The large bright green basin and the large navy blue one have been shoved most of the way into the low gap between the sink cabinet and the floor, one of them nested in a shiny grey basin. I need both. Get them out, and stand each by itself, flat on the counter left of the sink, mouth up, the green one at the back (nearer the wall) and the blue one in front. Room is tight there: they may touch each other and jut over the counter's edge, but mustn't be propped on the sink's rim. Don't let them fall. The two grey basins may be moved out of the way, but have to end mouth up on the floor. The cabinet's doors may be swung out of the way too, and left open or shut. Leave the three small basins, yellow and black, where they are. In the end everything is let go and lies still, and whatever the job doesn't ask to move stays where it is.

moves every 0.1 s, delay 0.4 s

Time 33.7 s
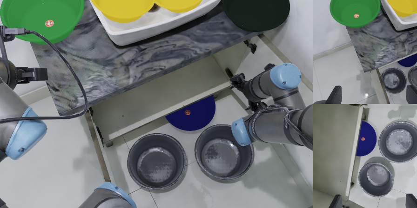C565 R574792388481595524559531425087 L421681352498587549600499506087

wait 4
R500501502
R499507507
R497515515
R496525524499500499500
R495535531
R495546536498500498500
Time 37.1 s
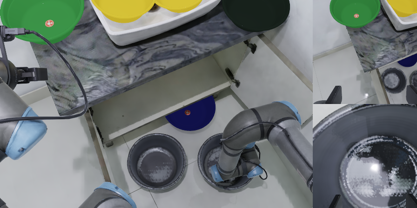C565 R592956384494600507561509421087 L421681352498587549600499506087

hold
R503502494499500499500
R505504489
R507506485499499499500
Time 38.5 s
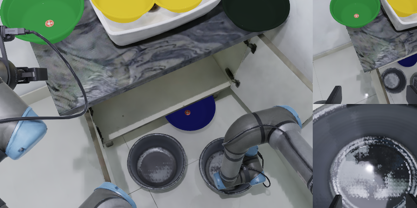C565 R597960374496600505563506422087 L421681352498587549600499506087

R507505485499499499500
R506505487
R506505487
R506505486
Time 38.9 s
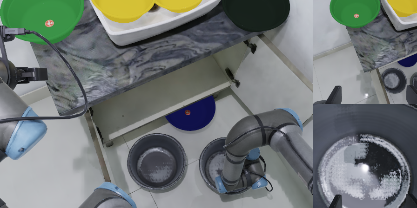C565 R599962369497600504564505423087 L421681352498587549600499506087

R508504486
R508504486499499499500
R508504485
R507505485
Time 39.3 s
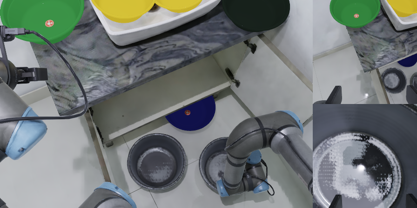C565 R602964364497600503564504423087 L421681352498587549600499506087

R507505485
R505503491
R506501492
R508499491
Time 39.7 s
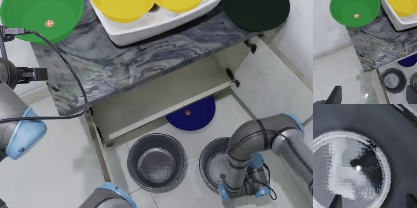C565 R605965359498600502565503424087 L421681352498587549600499506087

R511499486
R511499486
R510499486
R507499490
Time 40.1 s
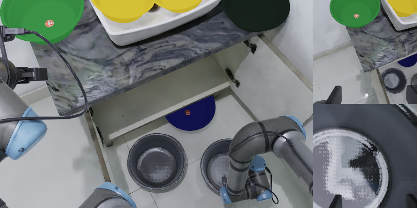C565 R607966356498600502565503424087 L421681352498587549600499506087

R508499489
R509499489
R511499486
R510499487
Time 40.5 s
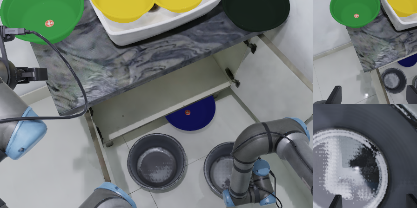C565 R611966351498600502565503424087 L421681352498587549600499506087

R510499487
R507499490
R508499489
R508499489
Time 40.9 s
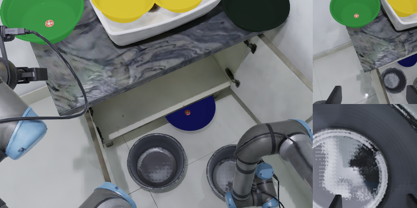C565 R614966347498600502565503424087 L421681352498587549600499506087

R511499486
R510499487
R510499486
R507499490
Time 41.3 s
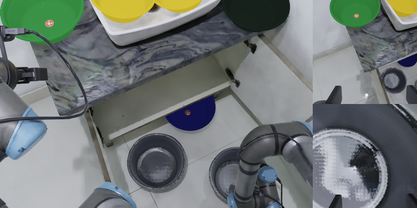C565 R617965344498600502565503424087 L421681352498587549600499506087

R508499490
R509498489
R510498486
R508499488
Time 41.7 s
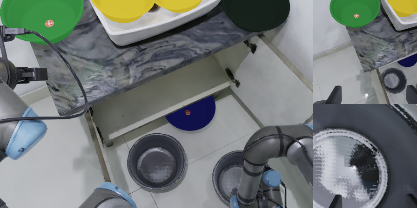C565 R621965339498600502565503424087 L421681352498587549600499506087

R501478498501500501500
R494456507503501502500
R490440513504502503500
R490441516505503504500
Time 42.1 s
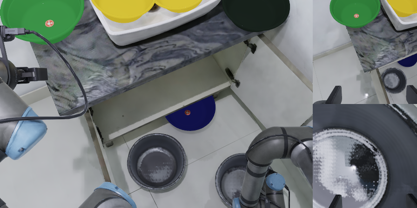C565 R625964335498600502565503424087 L421681352498587549600499506087

R494463510503502503500
R497483506
R500500503
hold
